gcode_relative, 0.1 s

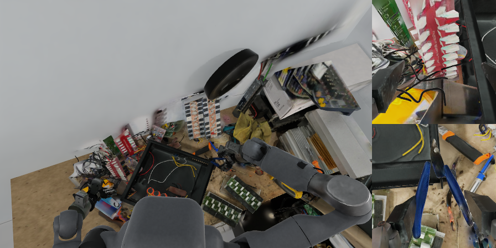R 435 -193 181, 15 32 -94, 97 -24 7, 60. L 301 333 188, 78 -21 -59, -27 -96 -2, 88. Camera 0 -32 1351, 48 2 -88, 8 -100 2

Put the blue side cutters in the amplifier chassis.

T1 G91 G1 X-3.8 Y14.5 Z-0.2 A-0.2 B0.0 C0.3 S19.7
